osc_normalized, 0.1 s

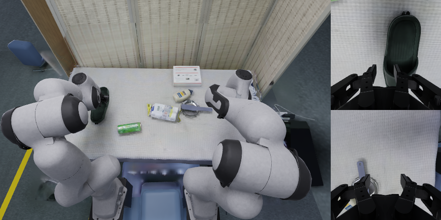R 397 -351 206, 3 4 -100, -99 14 -2, 60. L 503 354 121, 23 0 -97, -4 100 -1, 36. Camera -130 -46 1131, 50 0 -87, 1 -100 1

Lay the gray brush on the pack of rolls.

[0.102, 0.108, -0.085, 0.009, 0.002, 0.024, -0.41, 0.000, 0.000, 0.000, 0.000, 0.000, 0.000, 0.16]
